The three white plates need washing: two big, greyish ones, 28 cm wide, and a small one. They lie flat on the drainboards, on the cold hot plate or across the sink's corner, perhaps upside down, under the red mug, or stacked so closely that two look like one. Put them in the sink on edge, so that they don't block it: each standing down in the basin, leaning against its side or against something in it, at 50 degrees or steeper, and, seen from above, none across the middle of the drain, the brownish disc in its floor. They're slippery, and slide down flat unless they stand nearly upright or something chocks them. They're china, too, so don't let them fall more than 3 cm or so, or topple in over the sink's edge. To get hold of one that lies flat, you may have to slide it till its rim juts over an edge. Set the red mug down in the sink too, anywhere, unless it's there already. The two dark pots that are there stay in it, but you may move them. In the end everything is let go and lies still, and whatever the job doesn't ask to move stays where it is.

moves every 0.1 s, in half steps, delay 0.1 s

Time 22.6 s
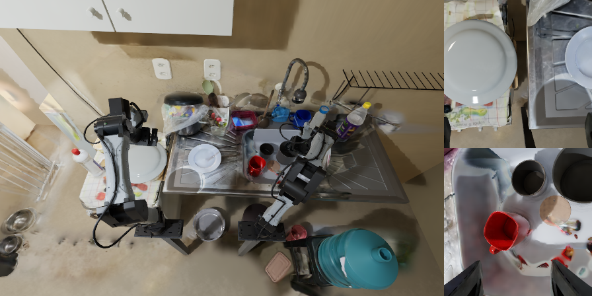C557 R589707385469585542591539489052 L427670369501589546600500497098

R411534476491502531492
R393540473489500535500
R413532474491500529500
R417530475491500531500
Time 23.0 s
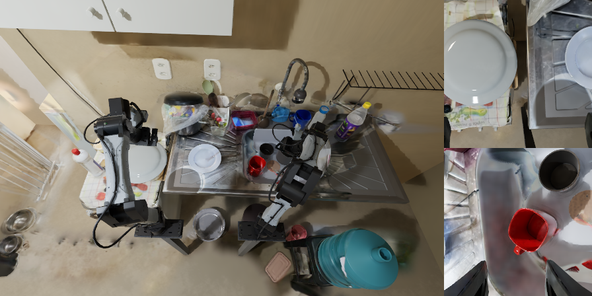C557 R575709386458580542586551490044 L427670369501589546600500497098

R415530475491502531500
R397536473489500535500
R415532471489500529500
R419530475489500529492
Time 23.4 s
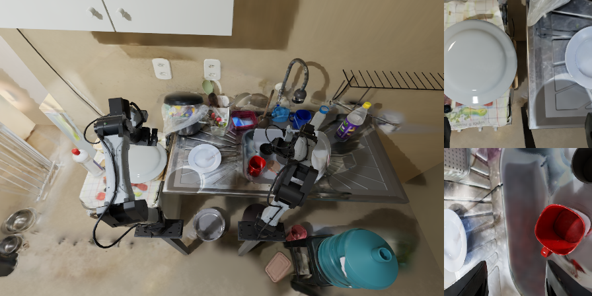C557 R564712387449575542579560490044 L427670369501589546600500497098

R418530477489500529492
R399534473489496533500
R421530471488498527500
R425528473489498529500
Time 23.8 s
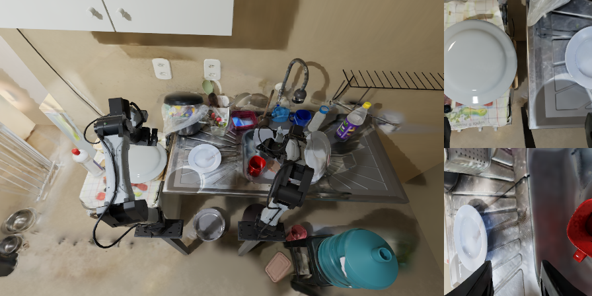C557 R551714387440568541572569492037 L427670369501589546600500497098

R422526477489498529500
R403532472489494533500
R423528471488496527500
R427526474488496527500
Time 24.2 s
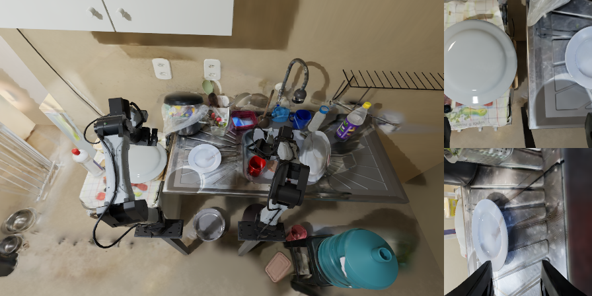C557 R539716388431561538564577493037 L427670369501589546600500497098

R426524479490496527500
R409530474489492529500
R427532472488494523500
R445538467484494520500
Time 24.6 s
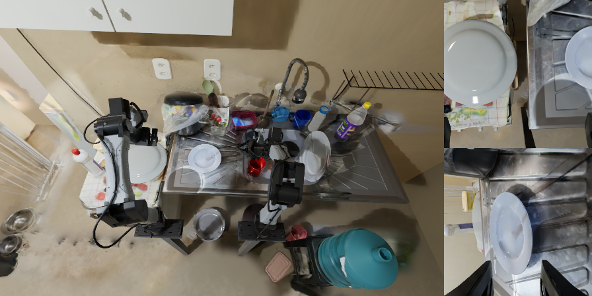C557 R527716388423553536555583496037 L427670369501589546600500497098

R458546462479496514500
R458556452475494512500
R470558453475494508500
R476560454474496506500
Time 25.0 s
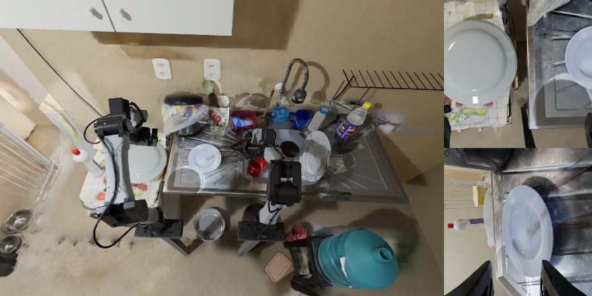C557 R520716388419548533550587497037 L427670369501589546600500497098

R480558456474496506500
R478560452474496506500
R480560452474496504500
R482558451476496504500
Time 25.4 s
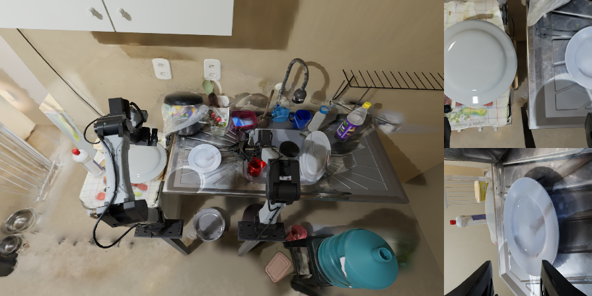C557 R516718386417547530548588495037 L427670369501589546600500497098

R484556453476496504500
R486556453476496504500
R488556453476496502500
R492554455478496502500
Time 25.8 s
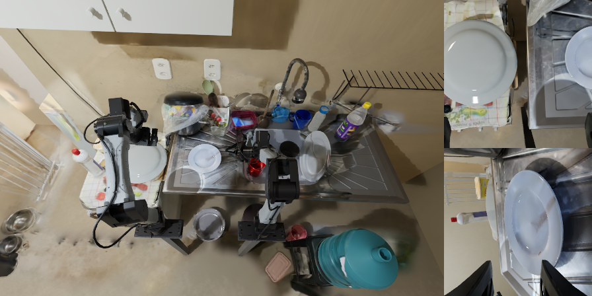C557 R514719386416547528547588493037 L427670369501589546600500497098

R494550456480498502500
R498550458480498502500
R498550458480498500500
R500548458480498500500
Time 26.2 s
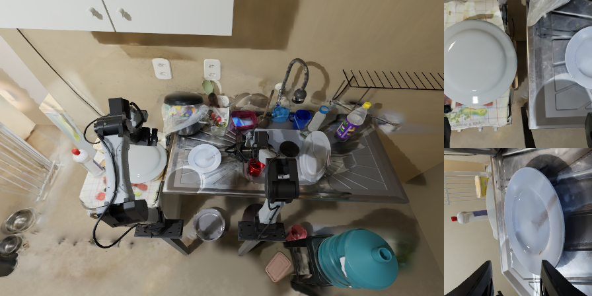C557 R513720385416546528546588493037 L427670369501589546600500497098

R500548458480498500500
R501542462482498500500
R500528474488498501500
R501512486494498501500
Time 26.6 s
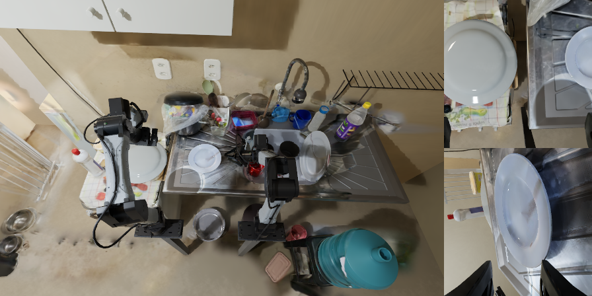C557 R513724382416548525546588488037 L427670369501589546600500497098

R499506490
R499504494
R501504494
R502502496
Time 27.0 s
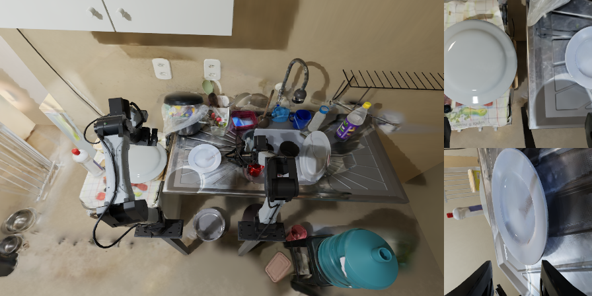C557 R513726381415548523546588487037 L427670369501589546600500497098

R502502496
hold
hold
hold
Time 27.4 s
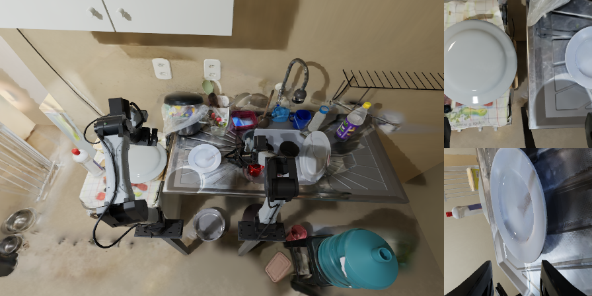C557 R513726380415548522546588486037 L427670369501589546600500497098

hold
R490516519508504499500
R479532538516506501500
R467554539514506501500
R463558539510508499500
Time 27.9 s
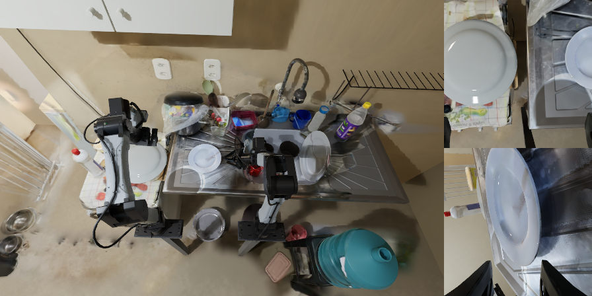C557 R511730380415548522545588486037 L427670369501589546600500497098

R461540540508508497500
R461520540508510497500
R459506540510508497500
R459502538508508497500
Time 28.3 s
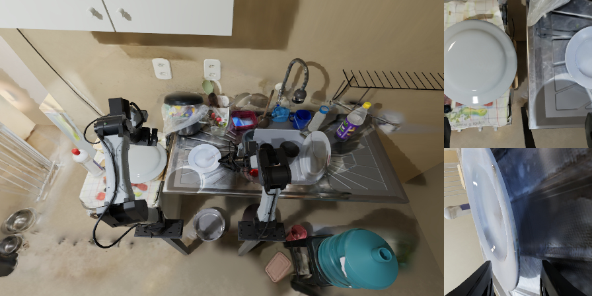C557 R504739380414547520545588484037 L427670369501589546600500497098

R471502531506506495464
R482504528506506495464
R495494531508508495487
R500498526505510493494
